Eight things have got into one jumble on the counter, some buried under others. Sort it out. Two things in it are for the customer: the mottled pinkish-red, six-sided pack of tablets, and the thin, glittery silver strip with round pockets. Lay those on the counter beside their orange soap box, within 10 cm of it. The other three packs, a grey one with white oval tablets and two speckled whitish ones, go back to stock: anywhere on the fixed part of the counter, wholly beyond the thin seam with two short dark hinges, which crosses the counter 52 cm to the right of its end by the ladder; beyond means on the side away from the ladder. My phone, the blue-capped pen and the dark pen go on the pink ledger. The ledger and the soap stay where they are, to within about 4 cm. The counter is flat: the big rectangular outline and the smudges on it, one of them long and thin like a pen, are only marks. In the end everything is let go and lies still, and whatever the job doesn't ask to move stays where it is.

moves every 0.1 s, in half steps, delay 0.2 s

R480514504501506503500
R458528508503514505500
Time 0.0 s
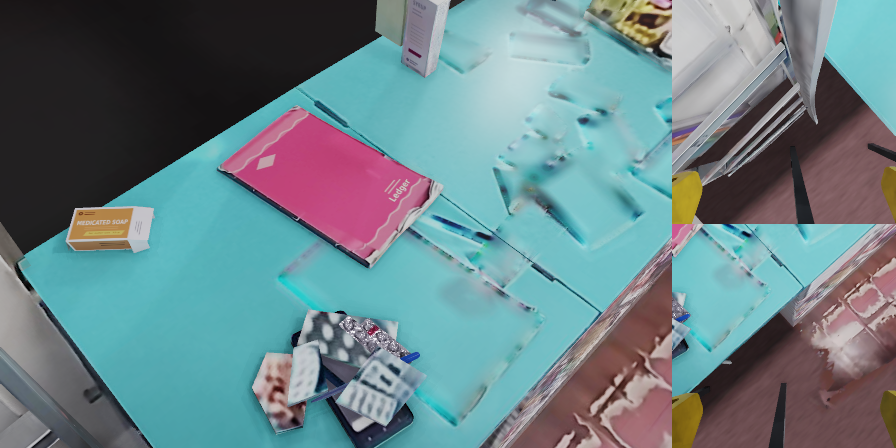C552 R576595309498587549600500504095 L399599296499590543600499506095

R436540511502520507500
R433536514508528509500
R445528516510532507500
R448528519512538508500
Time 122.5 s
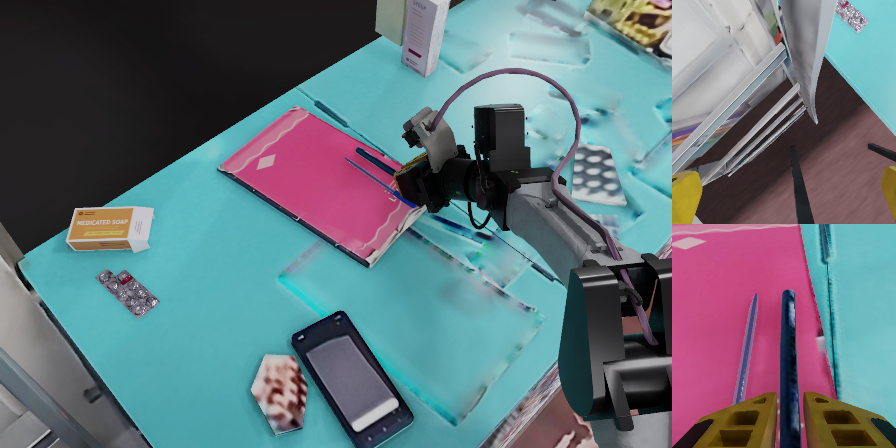C552 R521668406436551557567501574018 L399599296499590543600499506095

R505502497
R505502497
R504474499502498501500
R504446499506498502500
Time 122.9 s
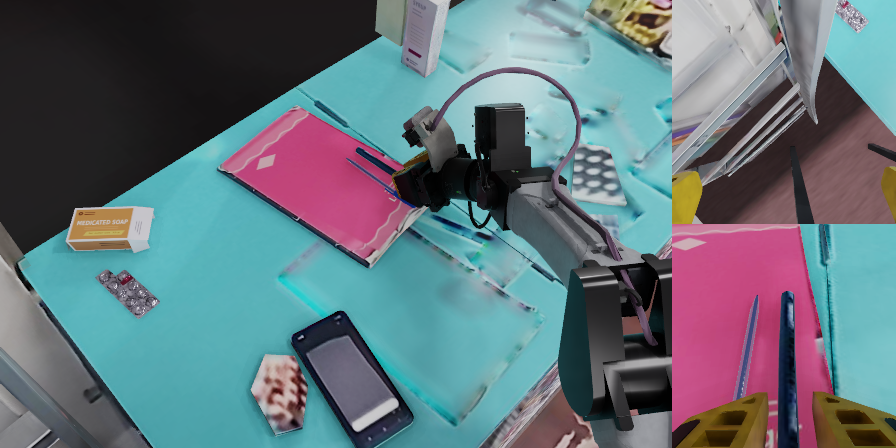C552 R521668406435551557566501575023 L399599296499590543600499506095

R503402503512498502500
R500358506520498502500
R500358506520498502500
R496332499524500503500
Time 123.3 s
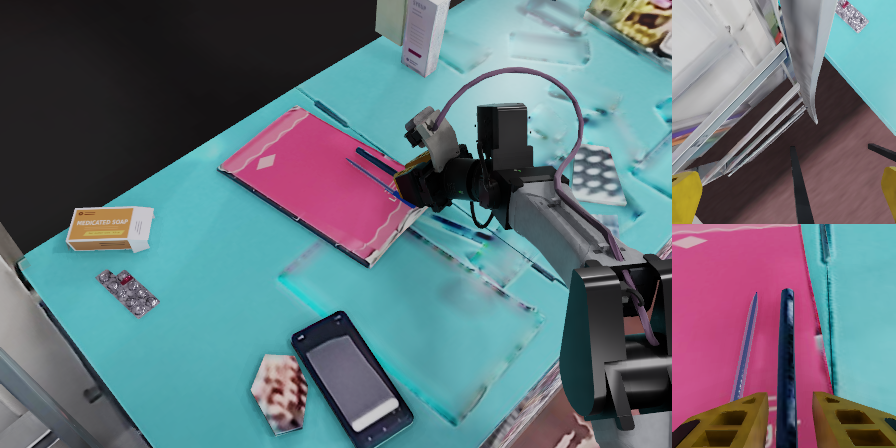C552 R522668406435551556566502575023 L399599296499590543600499506095

R495324488526502504500
R492350458518504502509
R488374439516508501509
R490404446513508500505
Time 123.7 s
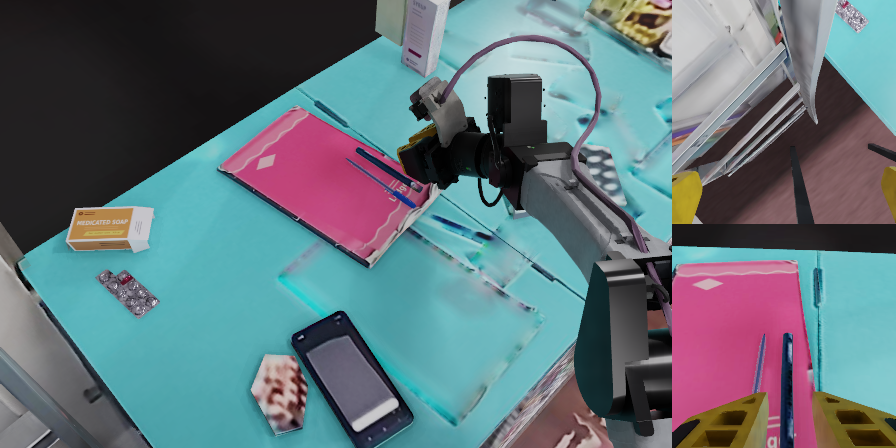C552 R522654406435548559566498575023 L399599296499590543600499506095

R481428442511510499510
R480444437509512499510
R481458419505514497505
R486446443509512499500
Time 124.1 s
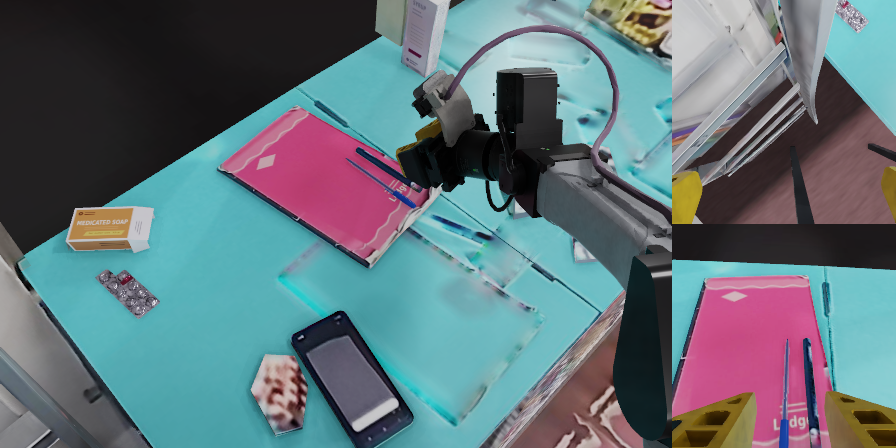C552 R521644394436548561567496574038 L399599296499590543600499506095

R487436448513512500510
R488438444512514502510
R489450423506516500505
R487450441506514500500
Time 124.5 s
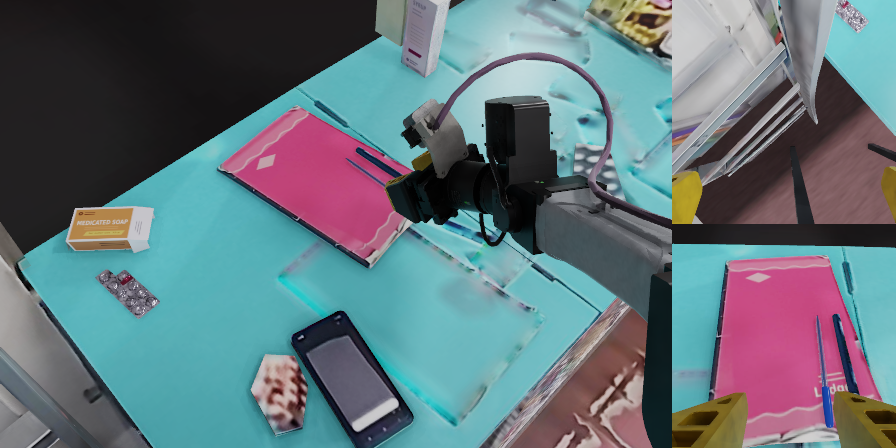C552 R519645382440552561570497572048 L399599296499590543600499506095

R486448443508514500510
R490452438508514500510
R494464420504516499506
R492460439506514500500
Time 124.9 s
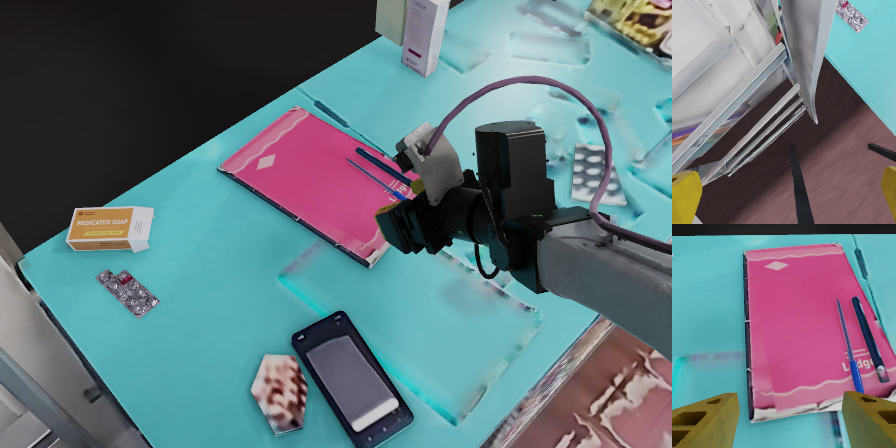C552 R516644371443554562572497569057 L399599296499590543600499506095

R491458443506514500510
R492460439506516500510
R492468420502518501505
R493468437504514501500
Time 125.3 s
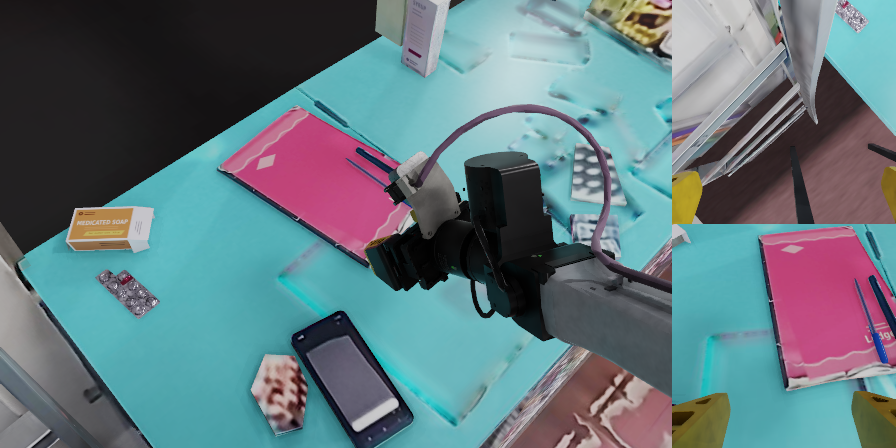C552 R514644359447557563575497566067 L399599296499590543600499506095

R494466439504516501510
R498472434504518501510
R497480417500518500505
R496476434502514501500
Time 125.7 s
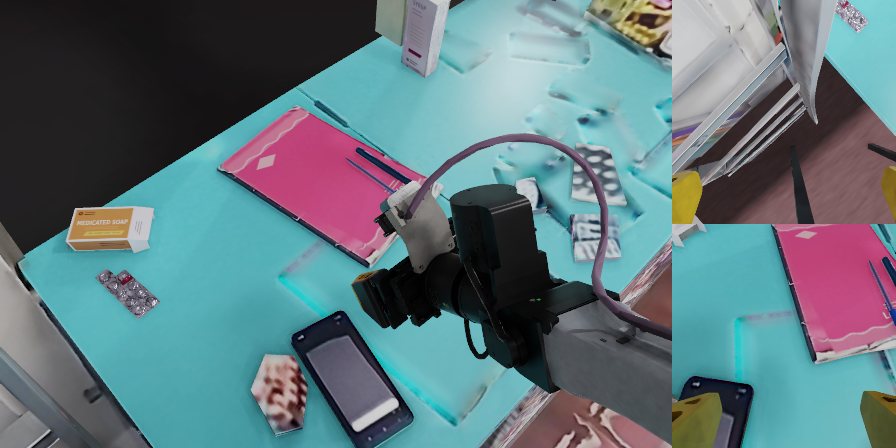C552 R512643347450559563577498563076 L399599296499590543600499506095

R499478437502516501510
R503486432498518499510
R502496415495518496505
R501492435496516499500
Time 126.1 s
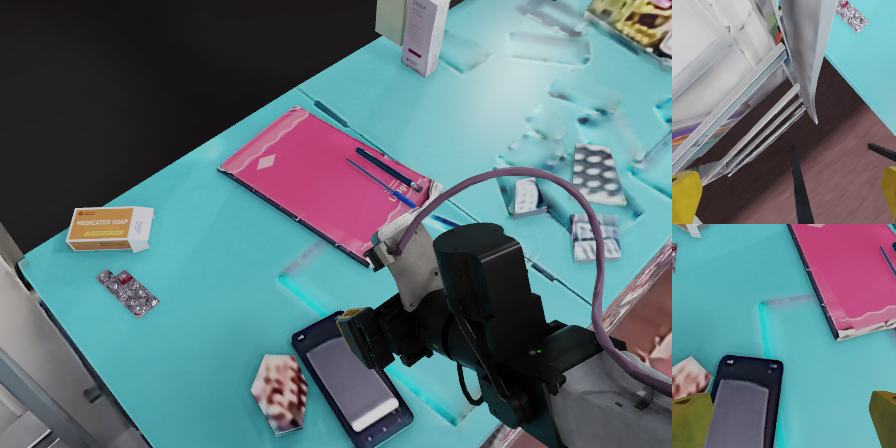C552 R509642336453561564579497561085 L399599296499590543600499506095

R508500448497518497506
R513512458497518497506
R514520454495516494500
R513514458497512497500
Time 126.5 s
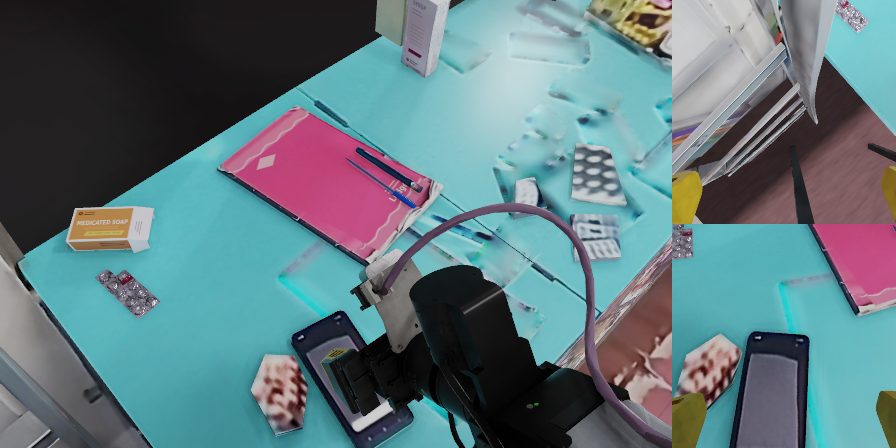C552 R507643326456563564581498558092 L399599296499590543600499506095

R513500473501512498500
R514498483502512501500
R512500489502510501500
R512506489501508498500
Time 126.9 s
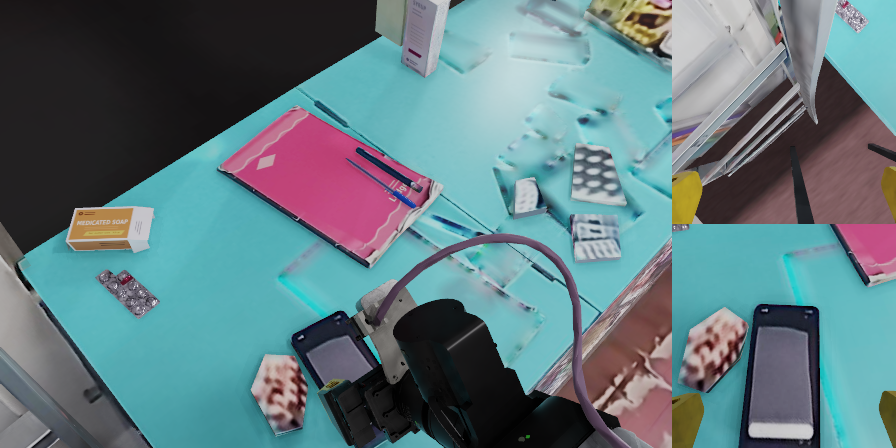C552 R507647320460567562583498556093 L399599296499590543600499506095

R512508489501506498500
R510510488501506498500
R510516488501506498500
R507512490501506498500
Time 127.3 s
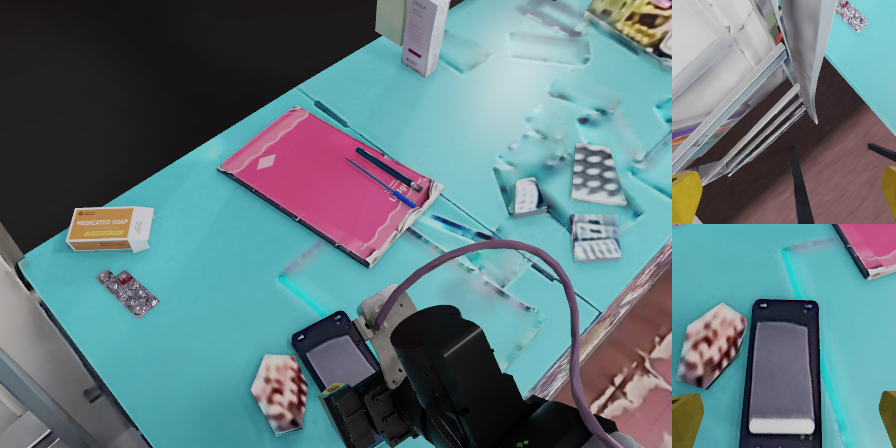C552 R507648319461568562584498555093 L399599296499590543600499506095

R506506494503506499500
R505500497504506501500
R507498498504506501500
R507498498504506501500
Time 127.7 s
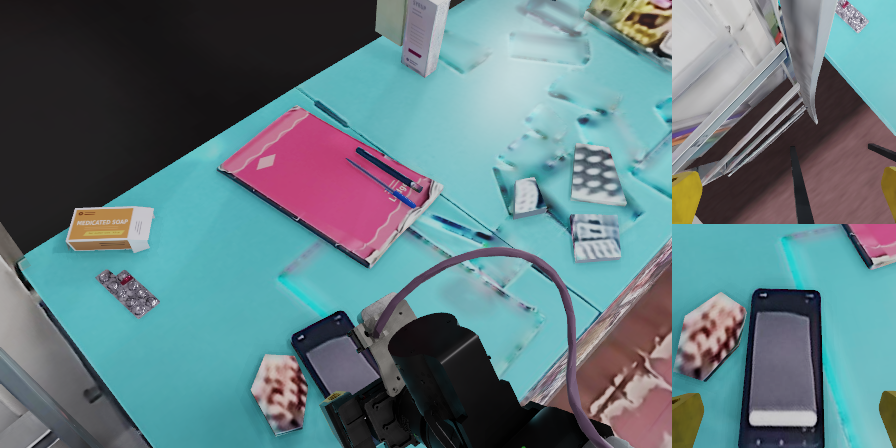C552 R508650318462569561584497555093 L399599296499590543600499506095

R507498498504506501500
R507498498504506501500
R507498498504506501500
R507498498504506501500
R504496499
R502492501
R499488502
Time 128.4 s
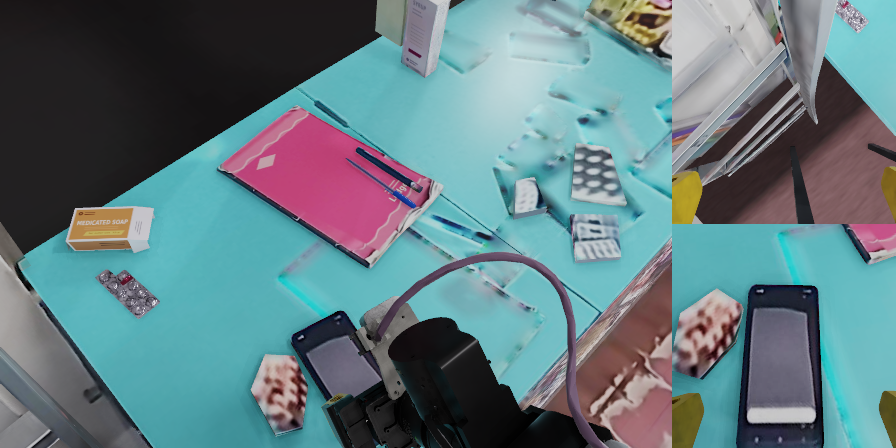C552 R509651318463569562585497553093 L399599296499590543600499506095

R499490502
R499490502
R498490499
R498490499
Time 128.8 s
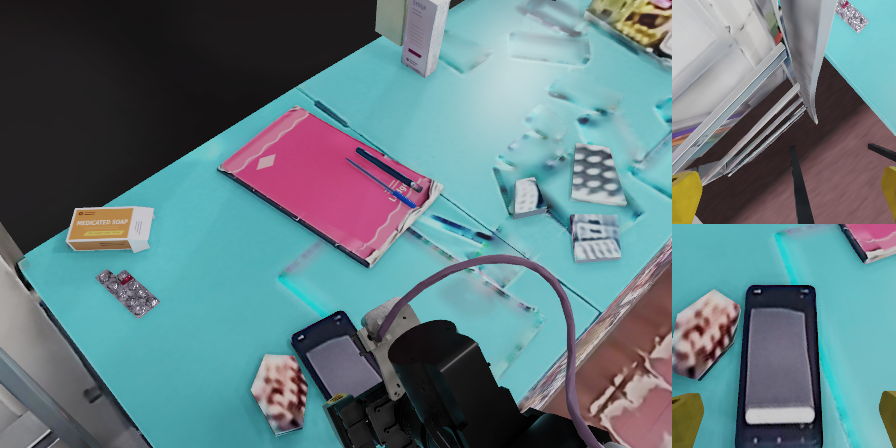C552 R509651318464569563585497552093 L399599296499590543600499506095

R498490499
R500490500
R500490500
R500490500
R500490500
R500490500
R500490500
R500492500
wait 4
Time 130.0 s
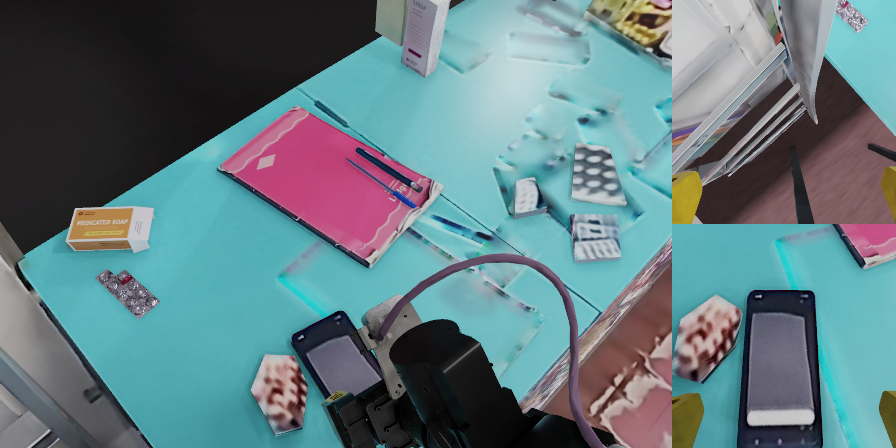C552 R509650318463568564585497552093 L399599296499590543600499506095

R486520517
R472538535497500501500
R460556548
R454556555
R460526548502500507500
R470518537505500510500
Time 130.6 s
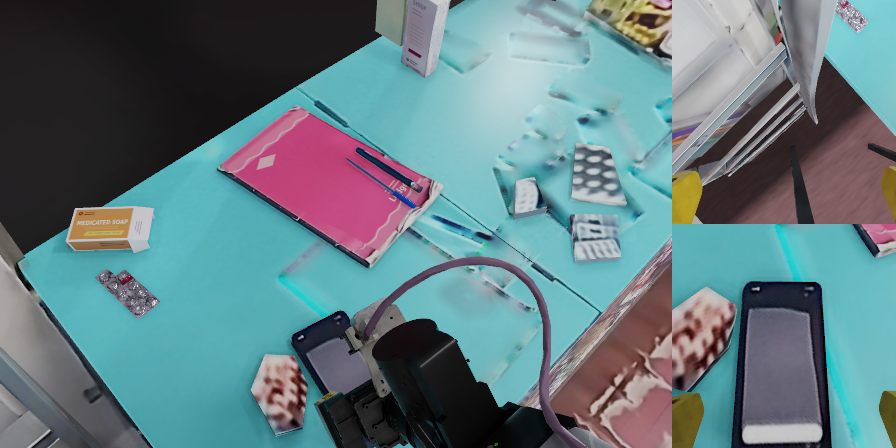C552 R507656320465570562585497552093 L399599296499590543600499506095

R480522523504500508500
R486526517
R493536510
R496536507
